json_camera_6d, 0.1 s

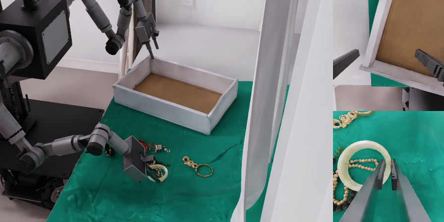R -35 253 1689, 60 61 52, 7 60 -79, 10. L -58 -291 2218, 29 80 52, -21 59 -78, 92. Camera 1275, 0 -80 -61
{"right": {"position": [-0.035, 0.253, 1.689], "rotation": [0.799, -0.512, -0.315, 0.073, 0.603, -0.794], "gripper": 0.010}, "left": {"position": [-0.058, -0.291, 2.218], "rotation": [0.934, -0.119, -0.337, -0.208, 0.585, -0.784], "gripper": 0.092}}

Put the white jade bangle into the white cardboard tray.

{"right": {"position": [-0.016, 0.196, 1.743], "rotation": [0.790, -0.549, -0.272, 0.179, 0.631, -0.755], "gripper": 0.000}, "left": {"position": [-0.058, -0.291, 2.218], "rotation": [0.935, -0.119, -0.335, -0.207, 0.585, -0.784], "gripper": 0.092}}
